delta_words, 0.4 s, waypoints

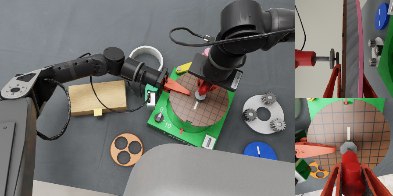R 143 541 209, 0 100 -3, 90 -1 -44, 22. L 110 626 225, 90 0 -43, 0 100 0, 12. Camera 787, 0 95 32, 100 0 0

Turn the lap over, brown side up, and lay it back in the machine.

R down 2 tipaway 0 close 12 L up 1 tipaway 0 close 12
